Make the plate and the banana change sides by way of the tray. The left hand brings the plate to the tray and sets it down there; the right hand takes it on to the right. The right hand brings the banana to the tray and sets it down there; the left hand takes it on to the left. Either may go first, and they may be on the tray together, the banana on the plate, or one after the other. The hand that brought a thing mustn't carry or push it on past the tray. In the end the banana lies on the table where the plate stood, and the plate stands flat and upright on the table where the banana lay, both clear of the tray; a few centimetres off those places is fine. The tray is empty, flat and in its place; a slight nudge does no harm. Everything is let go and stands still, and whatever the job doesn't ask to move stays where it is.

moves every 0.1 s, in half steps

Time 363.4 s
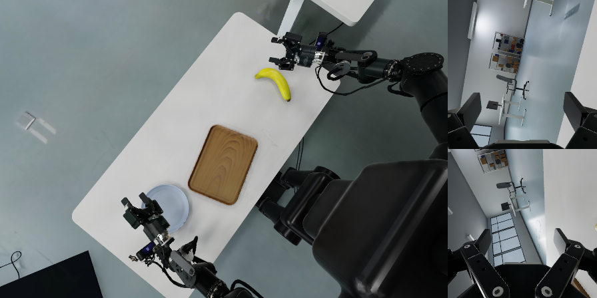C583 R548689374409522535488405529089e642639322 L423682235435508575478403491088e510644164

R506506495506498492468 L512508490495500497460
R514512491510496484468 L523514478489500493460
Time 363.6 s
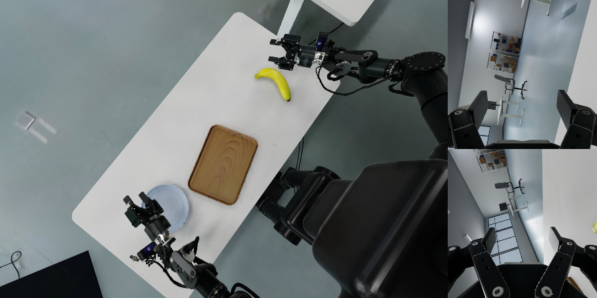C583 R549690373409525535484405526070e643638322 L425683235435511575476403493067e510644161

R521520488515494474479 L533520462485500491460
R525524487521492469495 L538524455481498490471
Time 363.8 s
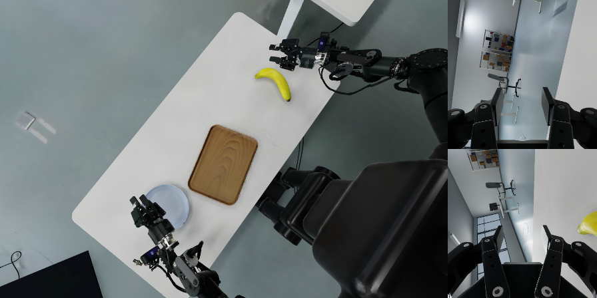C583 R551692372412532534474406520058e646635323 L429685231435518574473404499041e511642154

R526522484521488469500 L540526454478498489483
R527522483520488468500 L541524456478500489493
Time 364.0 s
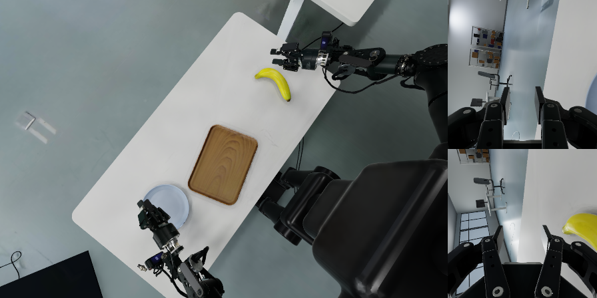C583 R553695370414540533462408511058e648632324 L433688227436526572469405506030e512639147

R529520484520488468500 L541524456480500488500
R526520484519486469500 L541524456480500488500
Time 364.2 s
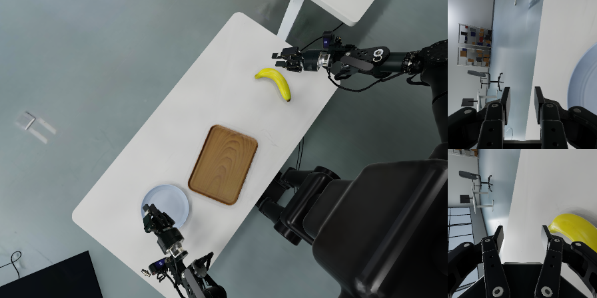C583 R556697368418548532451413503058e649629325 L437690223437534570465407513030e512635142

R527520486519484469500 L541526456478502489500
R526520484519482469500 L542526457478502489500
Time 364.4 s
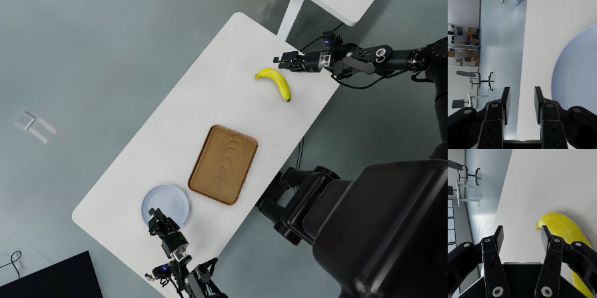C583 R559700366422555531441420494058e650626326 L442693219439542567461410521030e513632138

R525520487517482470500 L541526458480500488500
R524520485516482472500 L541524458480500488500
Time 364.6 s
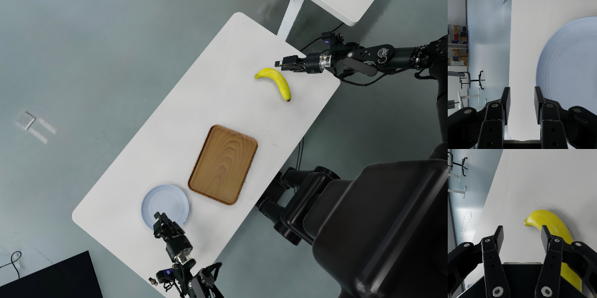C583 R562702365427562529433427485058e650624327 L446696215441549564457414527030e514629135

R524520485516480472500 L542524457480502488500
R524520485516480472500 L542524457480502488500
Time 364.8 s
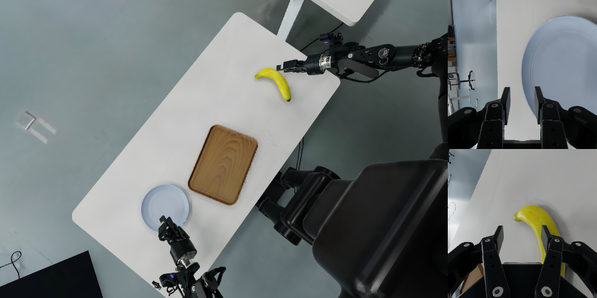C583 R564704363432568528427436476058e650622327 L450698211444556560454418534030e514626133

R520516489516478472500 L540528457480502488500
R515512490513476471500 L539528460480502488500
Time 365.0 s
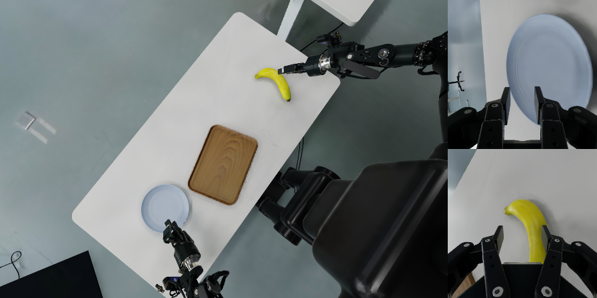C583 R566706361438574526422446467058e649620328 L455701207447563556451423540030e515623132

R511508494512478474500 L536530462480500488500
R506504495511480478500 L530526470483502488500
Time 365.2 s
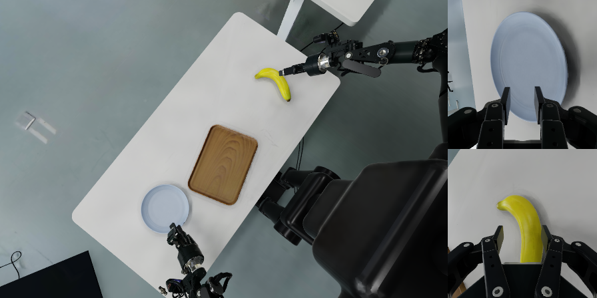C583 R567707361443579524421455459058e647619329 L458704203450569552447428545030e515621131

R501504494507484484500 L522520479488502492500
R499502496506484485500 L514514486489502493500
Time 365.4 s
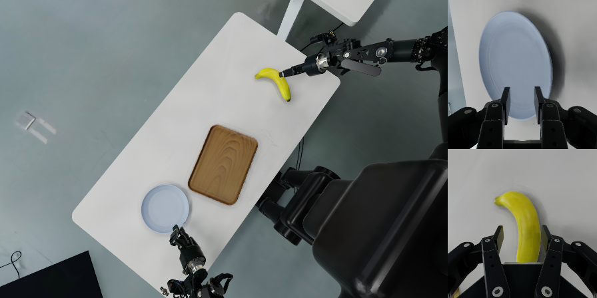C583 R568708360447582523421461453058e645618329 L460707201453573549445432549030e515621131

R502504496506482482500 L515516487488502492500
R500502500504484483500 L510512490489500493500
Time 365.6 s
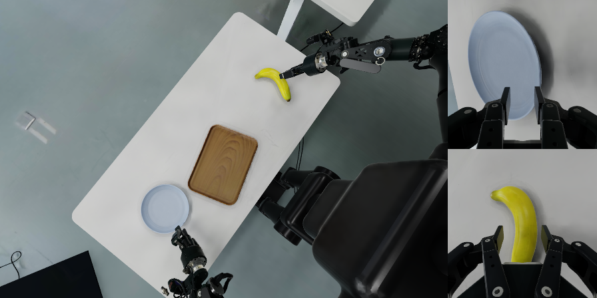C583 R568708360451585521421467448058e643617329 L462708199455577546443436552030e514620131

R497500500502490490500 L505506496493500498500
R498500501504490492500 L504506499495502497500
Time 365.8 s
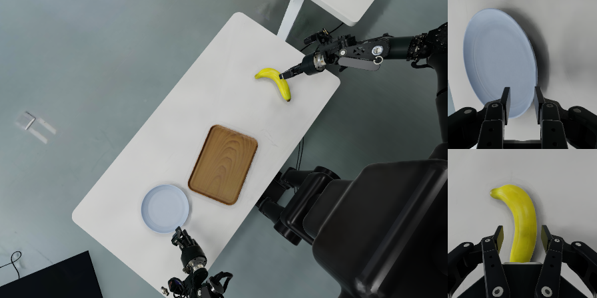C583 R568708360453586520422470445058e642617330 L462709199456578544443438554030e514620131

R503502497504488489500 L509510498492502494500
R502502499504490489500 L505508496493502495500
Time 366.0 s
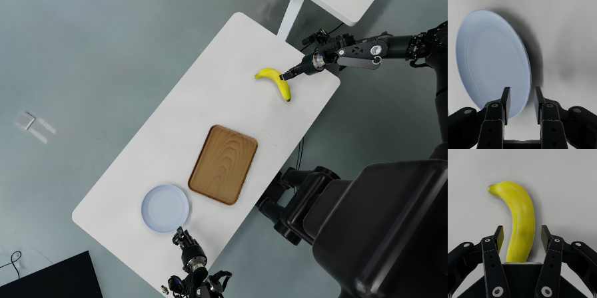C583 R568709359456588519423474442058e641617330 L463710198458581542442441556030e514620132

R499502498502494496500 L502506499
R500502500 L503508497
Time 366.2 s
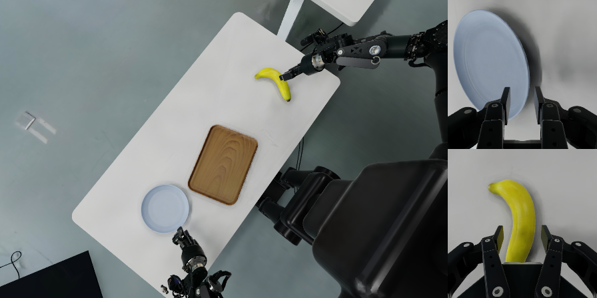C583 R568709359456588519424475440058e640617330 L463711198458581541442441556030e513620132

L503508497
R506504501 L505508496
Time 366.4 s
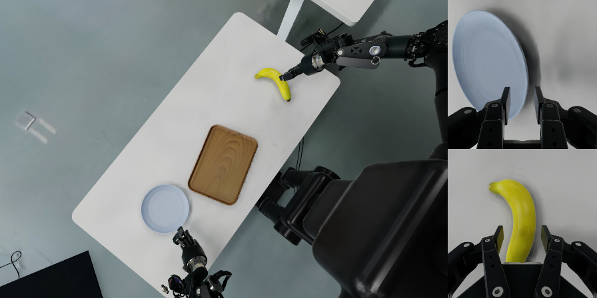C583 R568709359456588518424475440058e640617330 L464711198458581542442441556030e513621132

R503502500 L503504497
hold
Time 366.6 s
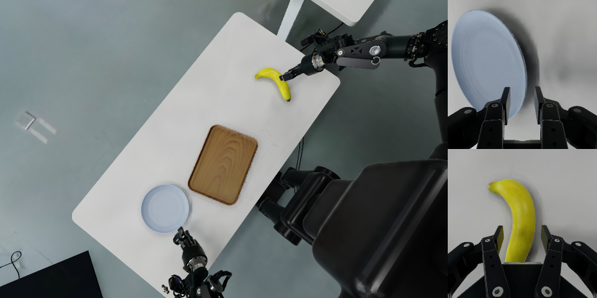C583 R568709359456588519424475440058e640617330 L464711198458581541442441556030e514621132

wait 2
R494520505 L494518508
R485538507 L486534517
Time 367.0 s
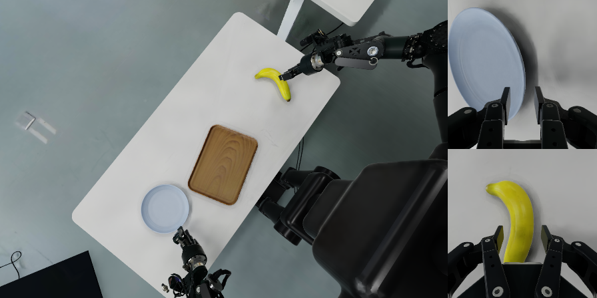C583 R567711360456588519424475440057e639619330 L463714198458581541442442557030e513623133

R481546502 L482538522
R480544501 L482534522
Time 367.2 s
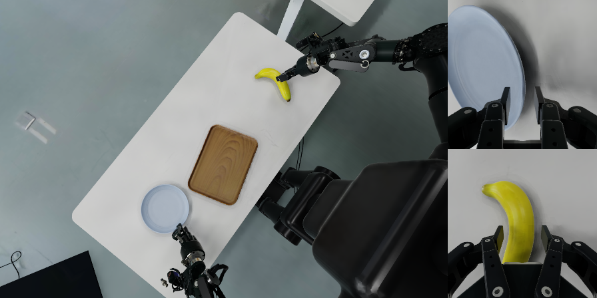C583 R566716361456588519424475440057e636622329 L461718200458581541442442557030e512627136

R484534500 L488526517
R487524497 L491518515
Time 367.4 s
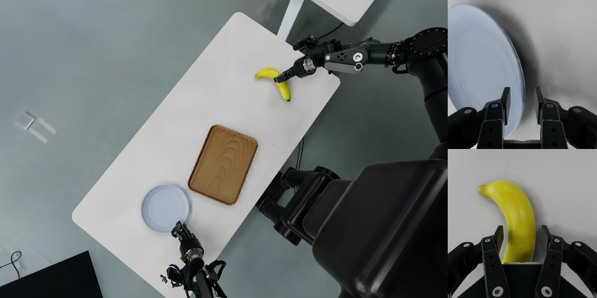C583 R564719361456588519424475440057e633624329 L460720202459581541442442556030e512629138

R493512498500498500460 L495510509500500500471
R497506497500498500460 L497502505500500500471
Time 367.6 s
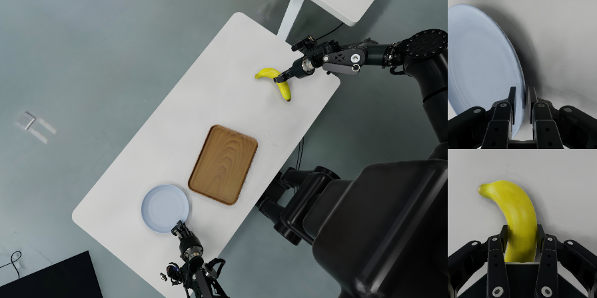C583 R564720361456588519424475440042e632625329 L460721202459581541442442556011e512630139

R499504498500500500460 L498500501500500500484
R499504498499500498461
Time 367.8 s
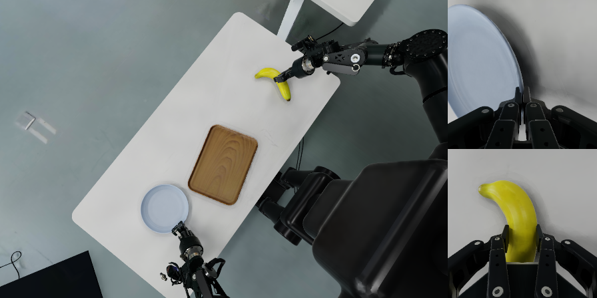C583 R563720361456588519424475440039e632625329 L459721202459581541442442557005e512630139

R500504497499500498461
R500504497500500500461
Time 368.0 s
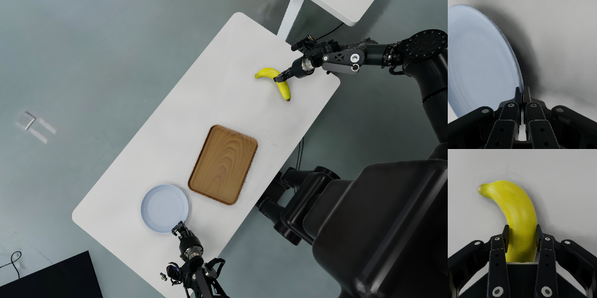C583 R563720361456588519424475440039e632625329 L459721202459581541442442557005e512630139

R500486497 L498488501
R502470496 L498476501
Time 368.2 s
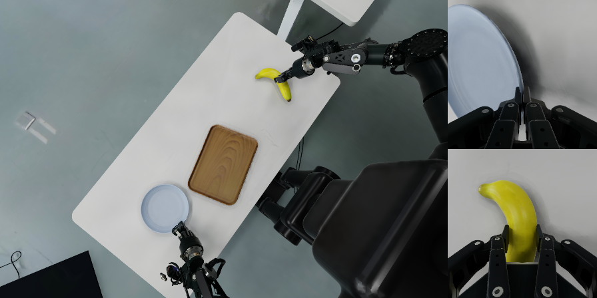C583 R564718361457588519424476439039e633624329 L460720202459581541442442557005e512629138

R495450497 L499464506
R489440493 L502456509
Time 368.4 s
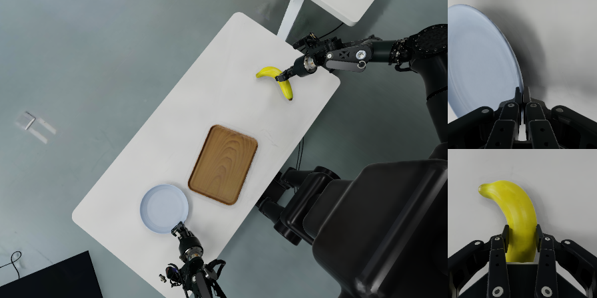C583 R564713360457588519424476439039e635621330 L460717203459581541441442557005e511627137

R487446490 L505462512
R487454490 L505470512
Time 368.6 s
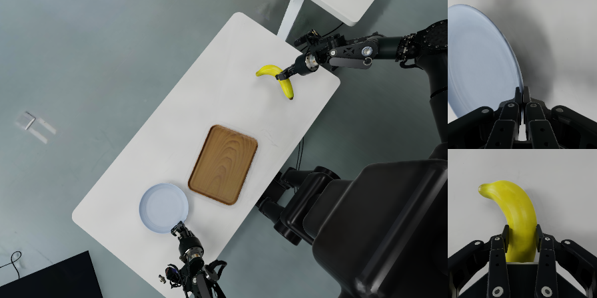C583 R563709359457588519424476439039e636618330 L461713204459581541442442557005e511625136

R492474494 L502484509
R494488499 L498492504
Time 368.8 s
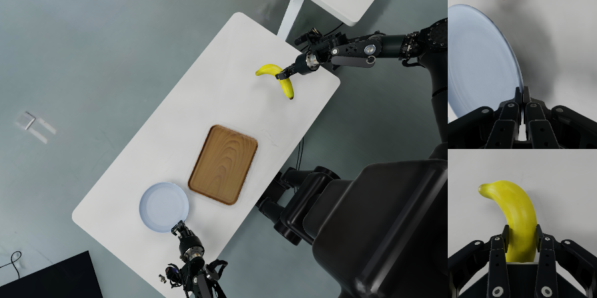C583 R562707358457588519424476439039e636617330 L461712205459581541442442557005e511625136

L497496500
R497498500
hold
R497498500
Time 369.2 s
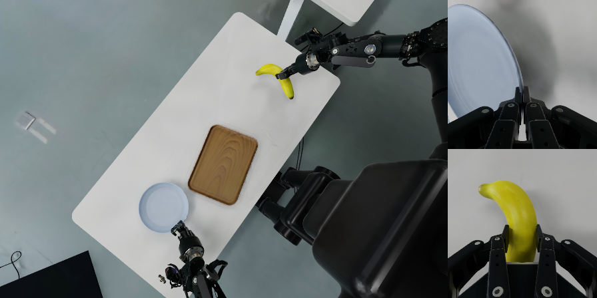C583 R562707359457588519424476440039e636617330 L461712205459581541442442557005e511625136

R496498498
hold
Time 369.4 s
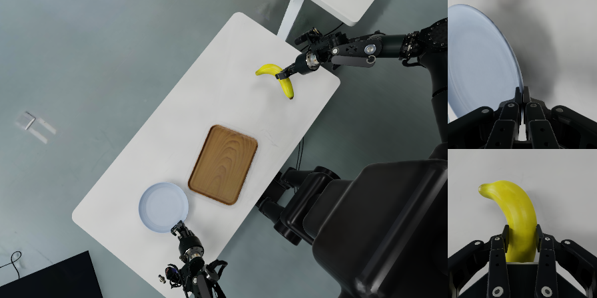C583 R562706358456588519424475440039e636617330 L461712205459581541442442557005e511624136

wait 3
R488500482 L514500514500508500497
R477498462 L530500530500516500497
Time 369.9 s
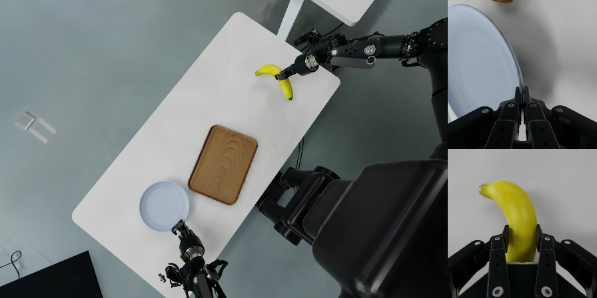C583 R561706357457588519424476440039e636617330 L462712207460581543444441559005e511624137

R464498444497498503490 L543502542500526500497
R460498439495498504490 L549502547500534500497
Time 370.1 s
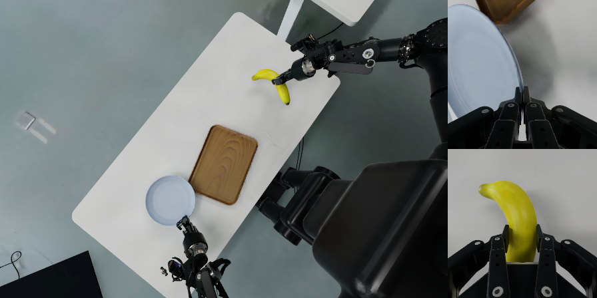C583 R557706351456588518424474440039e634618330 L467712211465581547451442564005e511625137

R461498437 L551502549500534500497
R461498437495498504490 L549502550502534499497
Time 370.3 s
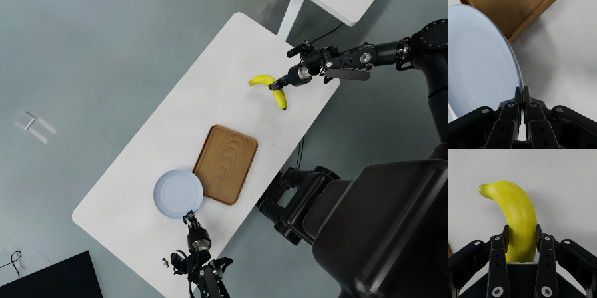C583 R553706345455588517424473441039e633619330 L472712216471581551459442570005e510625138

R459498435495498504490 L550502552502534499497
R462500438497498503490 L548502549500534500497
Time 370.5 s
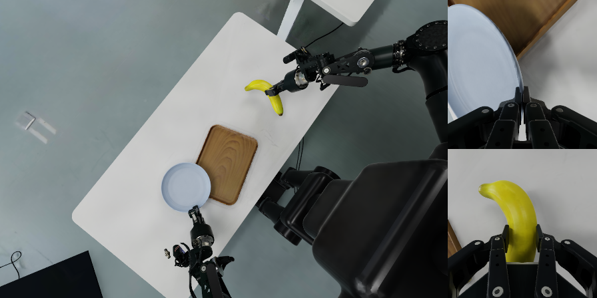C583 R549706339454587516425471441039e630620330 L477712221477581554468441575005e509626140

R459500435495498504490 L551500549500534500497
R459500435 L549500550500534500497
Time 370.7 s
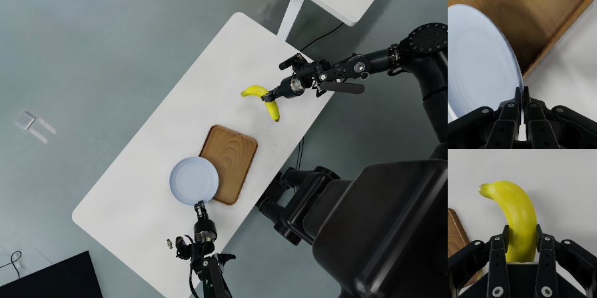C583 R545706333453587515425470441039e627621329 L482712225484581556478442578005e508626142

R459498435495498504490e456496494 L550500552500534500497
R458498433495498504490e454490494 L549500550502532499497
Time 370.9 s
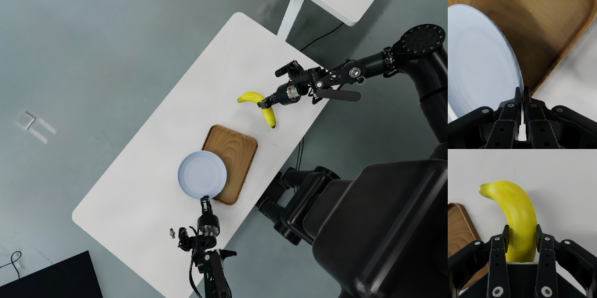C583 R541706326452587514425468442039e623621329 L488712230492581558488442580005e507627145

R459496441498498504490 L549500550502534499497
R459498435 L548502549500534500497
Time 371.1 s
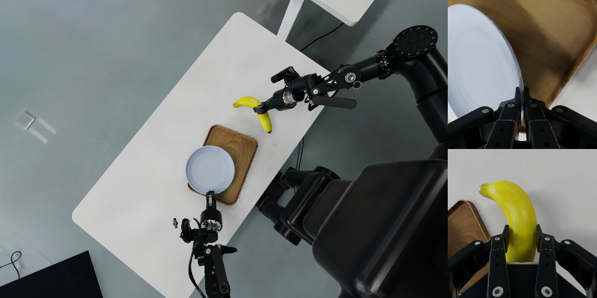C583 R537705321451586513426467442039e619621328 L493712235499581558498442581005e506629148

R462500435497498503490 L548502551500528500497
R458498433495496504490e449494485 L549504550500522500497
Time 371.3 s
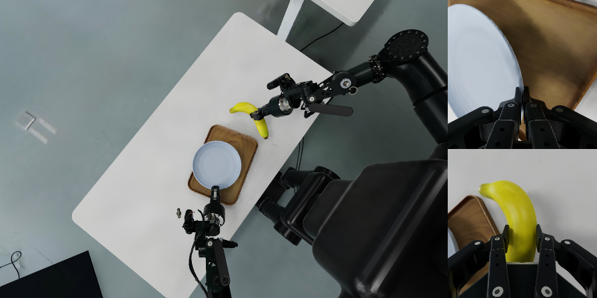C583 R533706314450586512426465442039e614622326 L497712240504581558505442581005e505630152

R460498432495498504490e445488483 L549510550502512499497
R458494439 L548516546
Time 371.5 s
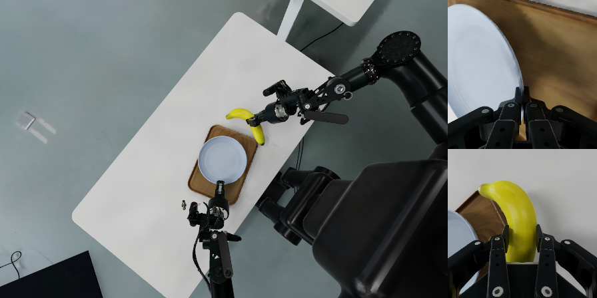C583 R529705308449585511426463443039e609621324 L501713245506581558508441581005e504632156

R459496435497496503490 L537526532
R459500435495498504490 L528530521
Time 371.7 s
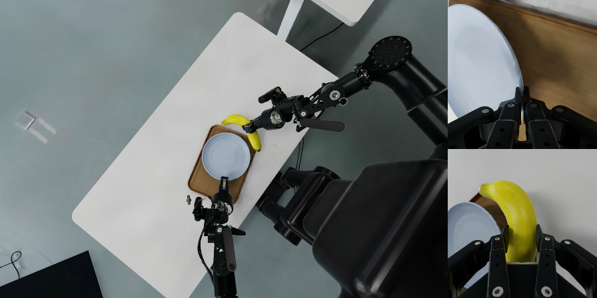C583 R525705302448585510427462443039e604622322 L504716248506581559508441580005e505635158

R461500437e446492472 L514530507
R462500435497498503490e442486467 L508524501
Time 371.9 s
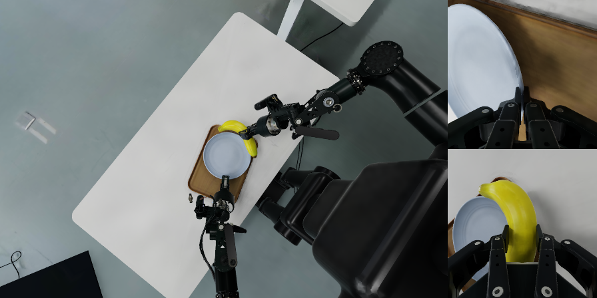C583 R522705295448585509427461444039e599622319 L505718249506581559508441580005e505636159

R456498438498496504490 L504516499500502500523
R459502438 L504508499500502500523
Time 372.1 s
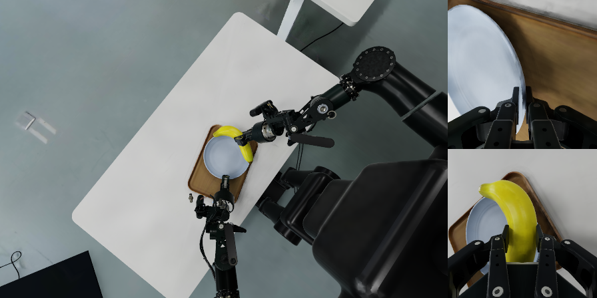C583 R517705290446584508428459444039e594622315 L505719249506581559509441580016e506637160

R465518438 L503506497499500498516
R467530441e452512451 L503506497
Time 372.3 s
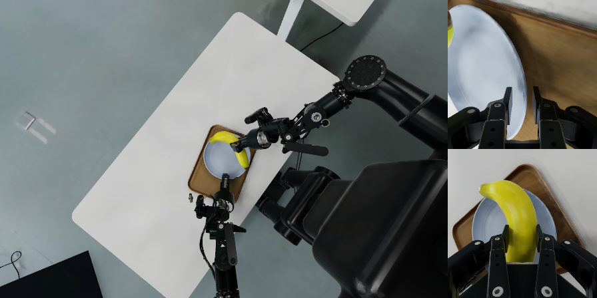C583 R514707284446584508428459444039e590624311 L505719249506581559508441580025e506637160

R483540460e467512463 L504490486
R489538480 L502472475
